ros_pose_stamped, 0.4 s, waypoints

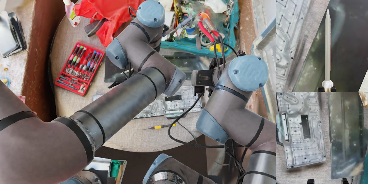R 371 -214 208, 28 0 -96, 96 0 28, 38. L 485 -9 108, 0 0 -100, 91 42 0, 9. Camera 81 -6 976, 31 4 -95, 4 -100 -2
right_pose: {position: {x: 0.3713, y: -0.2138, z: 0.2082}, orientation: {x: 0.699, y: 0.701, z: 0.101, w: 0.101}}
right_gripper: {position: 0.0376}
left_pose: {position: {x: 0.4855, y: -0.0091, z: 0.1077}, orientation: {x: 0.538, y: 0.843, z: 0.001, w: 0.001}}
left_gripper: {position: 0.0094}

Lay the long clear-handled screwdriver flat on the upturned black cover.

right_pose: {position: {x: 0.3591, y: -0.2493, z: 0.2527}, orientation: {x: 0.703, y: 0.705, z: 0.063, w: 0.061}}
right_gripper: {position: 0.0374}
left_pose: {position: {x: 0.5069, y: -0.0551, z: 0.0630}, orientation: {x: 0.540, y: 0.842, z: 0.001, w: 0.002}}
left_gripper: {position: 0.0002}
